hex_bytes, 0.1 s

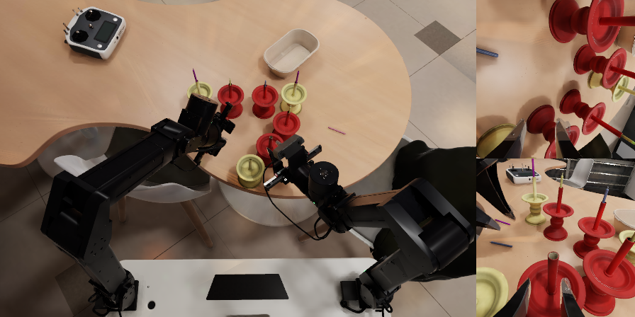R 87 800 387, -56 26 79, 81 -4 58, 26. L -39 800 431, 40 80 44, 53 -60 60, 27. Camera 902, -1 91 41, 100 1 0

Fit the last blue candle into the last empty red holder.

7FE7FC80280C80B801AE08487C180C84F808722AFC
